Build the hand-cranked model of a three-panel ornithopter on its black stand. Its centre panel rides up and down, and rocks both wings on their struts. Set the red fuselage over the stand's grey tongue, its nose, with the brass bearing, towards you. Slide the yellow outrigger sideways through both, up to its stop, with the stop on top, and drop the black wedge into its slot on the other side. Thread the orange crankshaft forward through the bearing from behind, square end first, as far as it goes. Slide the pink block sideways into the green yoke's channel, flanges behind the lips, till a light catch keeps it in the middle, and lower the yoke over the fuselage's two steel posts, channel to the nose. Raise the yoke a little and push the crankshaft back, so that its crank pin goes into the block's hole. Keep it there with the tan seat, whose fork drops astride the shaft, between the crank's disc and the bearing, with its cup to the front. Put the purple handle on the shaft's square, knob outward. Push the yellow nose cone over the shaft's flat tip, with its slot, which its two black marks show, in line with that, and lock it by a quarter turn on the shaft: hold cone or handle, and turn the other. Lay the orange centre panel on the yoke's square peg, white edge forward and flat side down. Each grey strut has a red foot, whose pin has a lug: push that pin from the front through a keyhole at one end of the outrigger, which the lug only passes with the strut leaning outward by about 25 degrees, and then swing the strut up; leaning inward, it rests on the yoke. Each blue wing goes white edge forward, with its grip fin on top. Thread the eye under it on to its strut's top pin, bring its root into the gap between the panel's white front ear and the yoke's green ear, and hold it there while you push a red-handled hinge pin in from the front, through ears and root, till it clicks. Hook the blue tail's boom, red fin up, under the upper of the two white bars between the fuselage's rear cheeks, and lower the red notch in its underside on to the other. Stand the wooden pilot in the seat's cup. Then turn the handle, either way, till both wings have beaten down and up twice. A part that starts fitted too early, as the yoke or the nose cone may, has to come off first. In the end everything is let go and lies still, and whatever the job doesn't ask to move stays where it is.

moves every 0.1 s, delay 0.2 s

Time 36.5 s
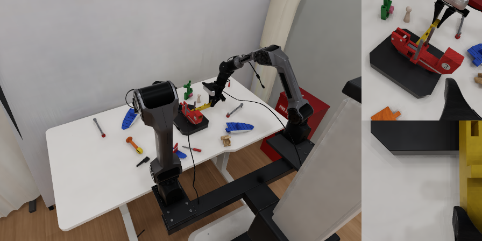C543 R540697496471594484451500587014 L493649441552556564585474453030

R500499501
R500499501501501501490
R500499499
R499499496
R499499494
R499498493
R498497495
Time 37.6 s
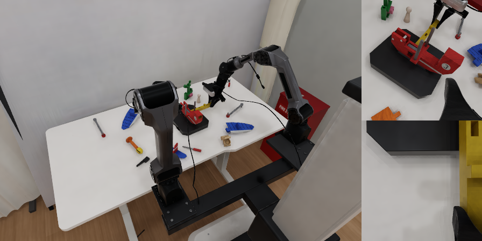C543 R539698496470594485452499588014 L493649441552556564585474453030

R498497499
R497497499
R497497500
R498497501
R499498501
R500499501
hold
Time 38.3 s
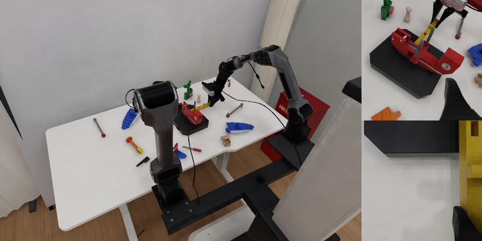C543 R538697497470594486452498588014 L493649441552556564585474453030

R499499498
R499500496
R497500494
R495500492
R493500491
R492500490
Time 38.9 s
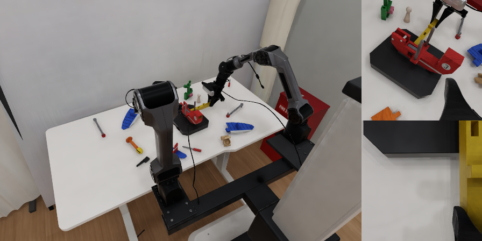C543 R538697497470594486452498588014 L493649441552556564585474453030

R492500491
R492500491
R492499490
R492499490
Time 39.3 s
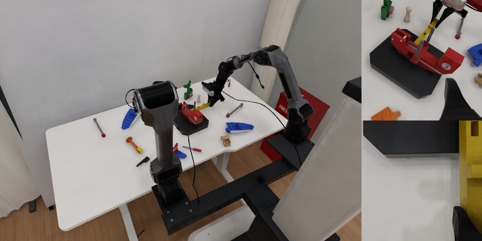C543 R538697497470594486453498588014 L493649441552556564585474453030

R492500491
R493500491
R493500491
R493500491
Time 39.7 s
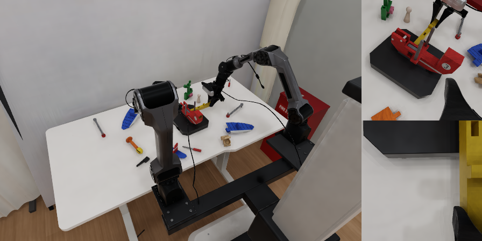C543 R538697497471595486453498588014 L493649441552556564585474453030

R493500491
R493500491
R493500491
R493500491
R493500491
R493500491
R498500494
R502499496
R503499497
R505500499
R508500501
R508499501
R509499502
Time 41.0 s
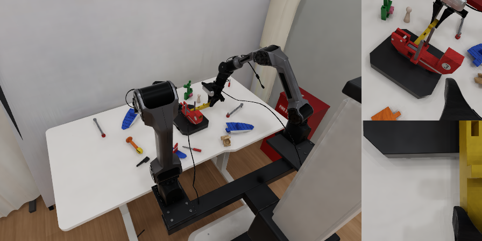C543 R538698497470594486453498588014 L493649441552556564585474453030

R512499504
R511499503
R508499501
R506498501
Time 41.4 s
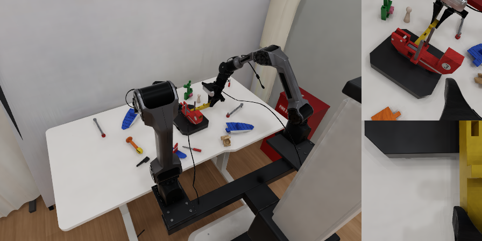C543 R539698496470594485452498588014 L493649441552556564585474453030

R505498500
R506498501
R506499502
R506498502
R506498502
R506499502
R506499501
R506498502
R505499501
R504500501
R503501501
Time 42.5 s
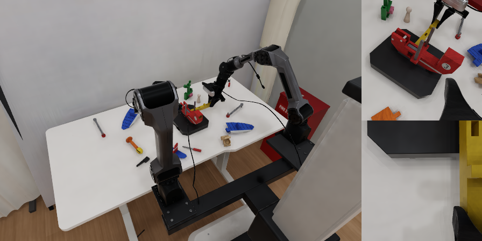C543 R539697496470594485452498588014 L493649441552556565585474453030

hold
hold
hold
hold
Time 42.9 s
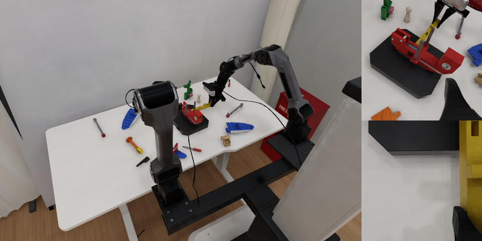C543 R540697496470594485452499588014 L493649441552556565585474453030

R498500500
R496500501500498499490
R495500501
R494500501
R496502500
R497503499
R497503498
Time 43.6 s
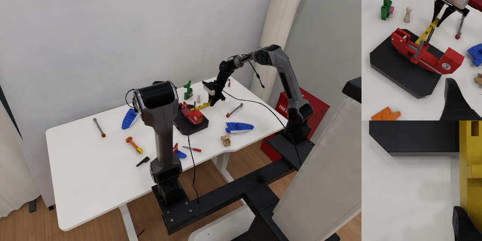C543 R539696496470594484451499587014 L493649441552556565585474453030

R498503498
R499503498
R499503498
R499503498
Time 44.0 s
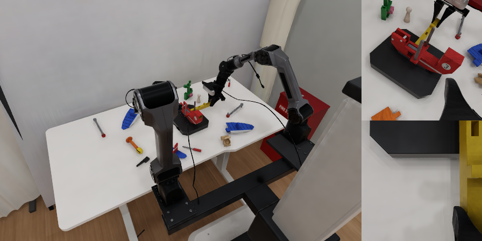C543 R539696496470594484451499587014 L493649441552556565585474453030

R500503497
R500503497
R500503498
R499501499
R498501499
R498500499
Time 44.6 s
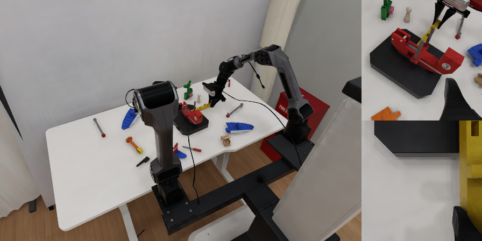C543 R540697495471594483451500587014 L493649441552556565585474453030

R498500499
R497500500
R497500500
R496500501
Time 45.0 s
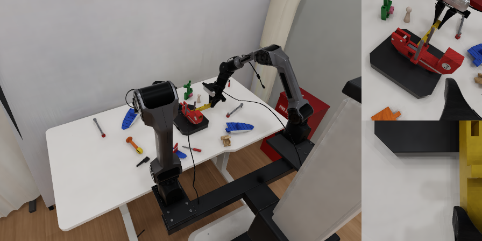C543 R540697495471594484451500587014 L493649441552556565585474453030

R496500502
R496500503
R496500503
R495500504
R495500504
R495500504
R495501503
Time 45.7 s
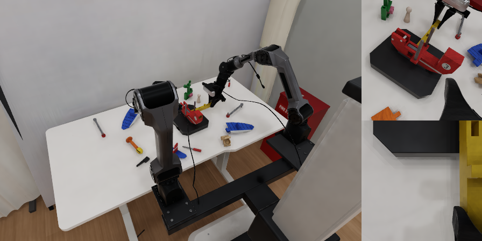C543 R539697495471594485450499587014 L493649441552556565585474453030

R496501502
R496501500
R494502498
R492502496
